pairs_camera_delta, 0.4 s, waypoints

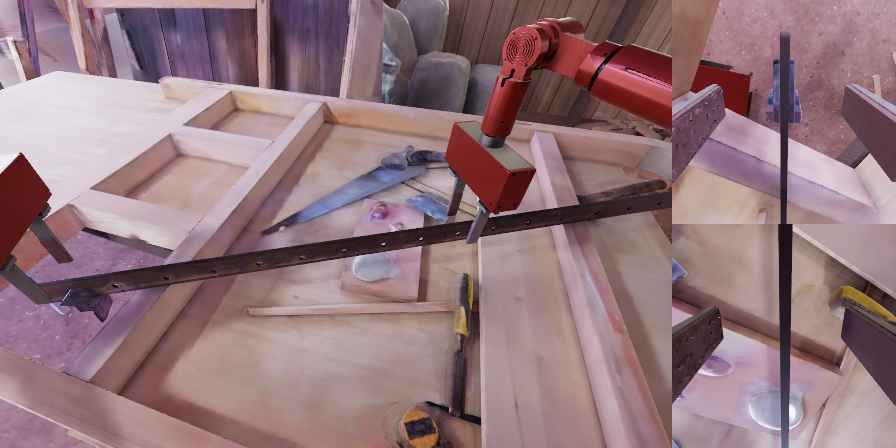R 241 -1 612, 0 74 67, 20 65 -73, 72. L -442 80 497, -1 73 68, -21 -67 72, 72. Base. Camera 532, 0 -73 -68

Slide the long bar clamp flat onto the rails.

R: position x=+0 y=-14 z=-13 grip=+1 | L: position x=+0 y=-9 z=-8 rotation rx=+0.0 ry=+0.0 rz=+0.1 | base forward=+0 left=+0 turn_left=+0.0
